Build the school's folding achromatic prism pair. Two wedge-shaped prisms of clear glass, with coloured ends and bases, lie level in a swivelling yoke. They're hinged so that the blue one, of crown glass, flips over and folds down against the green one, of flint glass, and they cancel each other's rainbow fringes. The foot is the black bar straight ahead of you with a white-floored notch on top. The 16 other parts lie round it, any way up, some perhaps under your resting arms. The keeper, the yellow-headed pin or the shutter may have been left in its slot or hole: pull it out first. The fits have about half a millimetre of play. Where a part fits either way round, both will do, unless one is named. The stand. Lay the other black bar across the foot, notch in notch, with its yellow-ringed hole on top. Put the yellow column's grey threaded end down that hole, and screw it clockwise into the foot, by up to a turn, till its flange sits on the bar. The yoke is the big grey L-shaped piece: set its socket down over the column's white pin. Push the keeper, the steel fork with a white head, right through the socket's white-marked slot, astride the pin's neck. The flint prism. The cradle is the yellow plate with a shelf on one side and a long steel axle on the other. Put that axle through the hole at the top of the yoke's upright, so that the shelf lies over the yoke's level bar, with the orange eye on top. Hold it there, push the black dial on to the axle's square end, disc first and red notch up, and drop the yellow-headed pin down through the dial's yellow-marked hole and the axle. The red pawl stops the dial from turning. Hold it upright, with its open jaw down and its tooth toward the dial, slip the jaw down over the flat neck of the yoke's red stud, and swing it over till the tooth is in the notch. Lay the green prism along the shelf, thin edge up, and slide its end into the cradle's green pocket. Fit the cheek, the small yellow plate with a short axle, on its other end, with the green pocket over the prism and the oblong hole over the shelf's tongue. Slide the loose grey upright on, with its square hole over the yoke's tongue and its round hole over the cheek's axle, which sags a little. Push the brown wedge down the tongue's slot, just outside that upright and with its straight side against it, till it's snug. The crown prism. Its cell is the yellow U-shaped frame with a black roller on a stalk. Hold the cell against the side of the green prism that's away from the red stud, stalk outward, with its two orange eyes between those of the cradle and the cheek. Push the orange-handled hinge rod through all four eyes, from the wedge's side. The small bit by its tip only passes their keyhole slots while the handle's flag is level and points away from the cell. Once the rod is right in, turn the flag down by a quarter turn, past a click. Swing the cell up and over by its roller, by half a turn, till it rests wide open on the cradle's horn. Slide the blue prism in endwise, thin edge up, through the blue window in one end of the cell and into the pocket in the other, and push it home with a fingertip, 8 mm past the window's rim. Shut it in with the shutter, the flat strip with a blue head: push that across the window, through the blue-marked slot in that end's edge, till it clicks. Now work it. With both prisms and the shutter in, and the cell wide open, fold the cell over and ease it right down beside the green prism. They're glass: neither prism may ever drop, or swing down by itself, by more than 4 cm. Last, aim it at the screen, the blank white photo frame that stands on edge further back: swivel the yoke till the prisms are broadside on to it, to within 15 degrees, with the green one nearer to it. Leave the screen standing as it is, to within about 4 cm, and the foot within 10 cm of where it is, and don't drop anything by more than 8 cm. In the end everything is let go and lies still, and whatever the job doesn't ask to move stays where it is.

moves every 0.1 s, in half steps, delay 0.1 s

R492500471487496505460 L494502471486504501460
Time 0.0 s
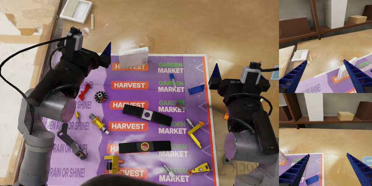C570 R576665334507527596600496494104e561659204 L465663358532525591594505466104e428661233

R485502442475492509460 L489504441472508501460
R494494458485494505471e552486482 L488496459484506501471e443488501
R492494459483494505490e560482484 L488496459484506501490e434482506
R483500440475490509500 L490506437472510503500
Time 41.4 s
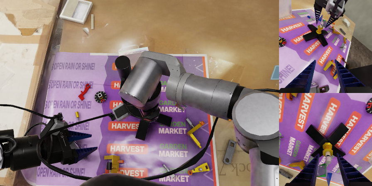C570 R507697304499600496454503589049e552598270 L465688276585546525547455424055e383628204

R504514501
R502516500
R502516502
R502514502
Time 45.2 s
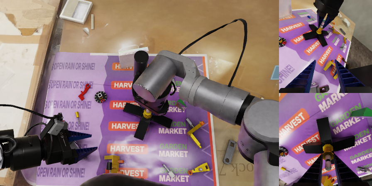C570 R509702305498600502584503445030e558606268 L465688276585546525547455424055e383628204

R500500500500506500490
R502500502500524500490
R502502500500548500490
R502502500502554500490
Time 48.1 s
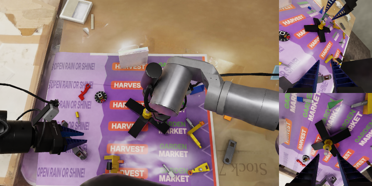C570 R511689302491598516542518411049e575597264 L457685279581557511546447429034e376622217

R499470453528494521500 L466480523480508512500
R499468451527494523500e579512442 L466482523480510512500
R499470453527494523500e575522437 L465492521480510512500
R497468454527496523500 L466498523480508512500
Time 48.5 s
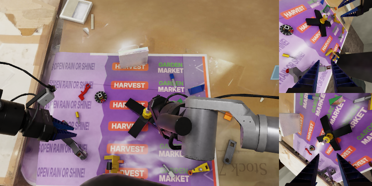C570 R511681295476590537540544420049e592596253 L450681283576564495546441434034e374616231

R497474454526494521500 L465510521480508512500
R500482455527494523500 L466518523480510510500
R502492455525496524500 L466526523480508510500
R501500453525498522500 L468530522480508512500
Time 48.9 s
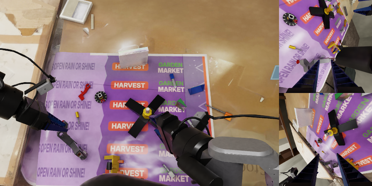C570 R512676288460574555534567434049e604602237 L442684287570569480547435440034e377616244

R502502455525498522500 L465534521480510512500
R504504455525498524500 L466532525482508512500
R504506458522498520500e514546383 L470530522482506512500
R507512464515498515500 L475524519483506509500
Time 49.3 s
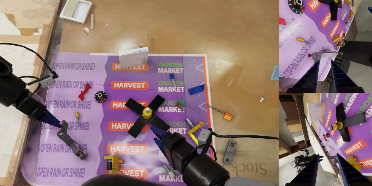C570 R511674280448553567523584451049e611612216 L435691290562570465549431447034e385621256

R510506476515500513500 L481518516487506507500
R508508486507502507500 L490508510494502503500
R504508489505502505500 L498510502496500503500
R502500489509498506500 L502516498e507490513
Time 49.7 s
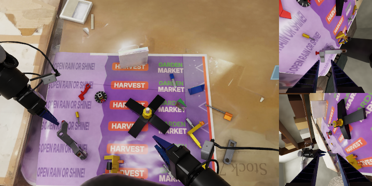C570 R512675275444542571516590459049e611618200 L431694293558570458550429451034e392623265

R504506487507500507500 L504516497496502501500e507490515
R504504491507500505500 L497514496
R504504489507500505500 L504512497496502503500
R504504491507500505500 L504512497
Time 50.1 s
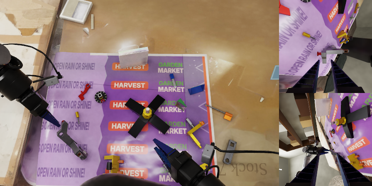C570 R512674273441534573512593466049e608621190 L432698291556569455550428452034e393622267

R504506491505500505500 L502510500
R505504495e472520448 L500506500
R508506499
hold
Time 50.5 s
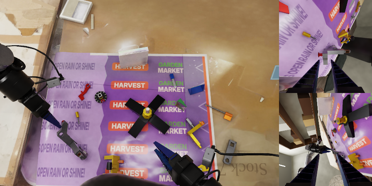C570 R513674271440530574509595469049e603625179 L432699291556569454550428452034e394623267

hold
hold
hold
hold
hold
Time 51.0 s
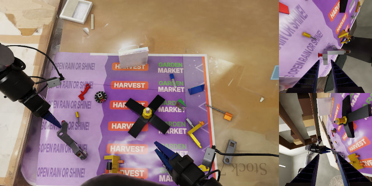C570 R513675271440530574509595469049e603626179 L432699291556569455551428452034e394623267

hold
L505508495
L510514490
L512516486
L510514488
L505508493
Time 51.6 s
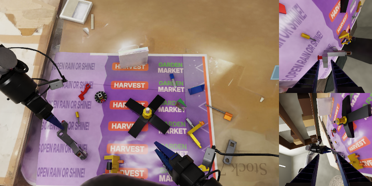C570 R513675271440530574509595469049e603626179 L434701290556570455551428452034e394624266

L504508491
L506510491e498494502
L506512491e498494502
L505510493
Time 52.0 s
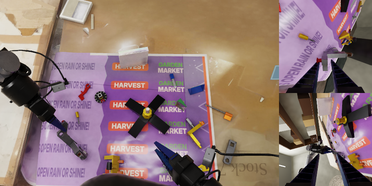C570 R513675271440530574509595469049e603626179 L435703288556570455551428452034e394624266

L505506495498500500466
L503502495498500500466
L502500498500500500482
L500500498500500500486
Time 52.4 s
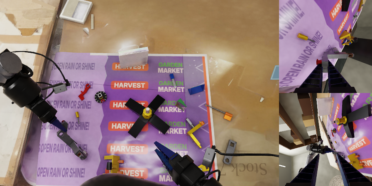C570 R513675271440530574509595469049e603626179 L436704288555570454551428452014e394624266

L500502498500500500486
L500502498500500500486
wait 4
L504464501500498502490
L509428502501496504490
L539426515506488511490
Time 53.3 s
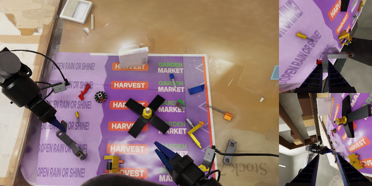C570 R513675271440530574509595469049e603626179 L436700288555571455553429453014e391621265

L565446520508482519490
L575452518510482520490
L574452523512480522490
L575450520512482522490
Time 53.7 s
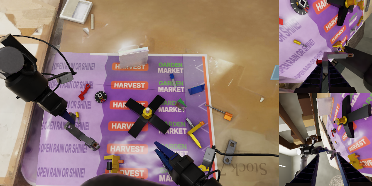C570 R513675271440530574509595469049e603626179 L448689292549581468571441460014e386612264

L575452520510482522490
L574452523510480520490
L576452522510482520490
L574454523510482522490
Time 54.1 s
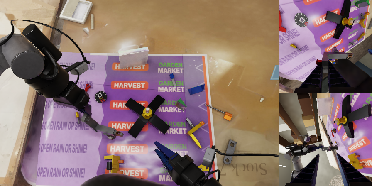C570 R513675271440530574509595469049e603626179 L463680297538591481586458471014e390607271

L574452523510480522490
L574452523510480522490
L574452523511482524490e592492558
L572452525511480524490e602482556
